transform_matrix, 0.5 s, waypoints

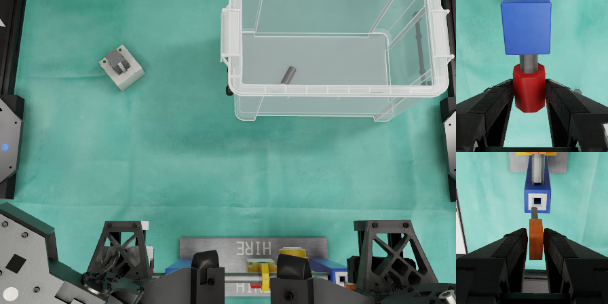R -204 -148 227, -2 1 -100, 100 1 -2, 9. L -205 125 149, -1 -1 -100, -100 -1 1, 24. Camera -132 2 687, 19 1 -98, 1 -100 -1
right matrix: -0.011 1.000 -0.020 -0.204 1.000 0.011 0.013 -0.148 0.013 -0.020 -1.000 0.227; gripper: 0.009
left matrix: 0.006 -1.000 -0.008 -0.205 -1.000 -0.006 -0.006 0.125 0.006 0.008 -1.000 0.149; gripper: 0.024

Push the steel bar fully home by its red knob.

right matrix: -0.007 1.000 -0.023 -0.204 1.000 0.007 0.019 -0.148 0.019 -0.022 -1.000 0.227; gripper: 0.000
left matrix: 0.010 -1.000 0.006 -0.205 -1.000 -0.010 -0.009 0.107 0.009 -0.006 -1.000 0.150; gripper: 0.011
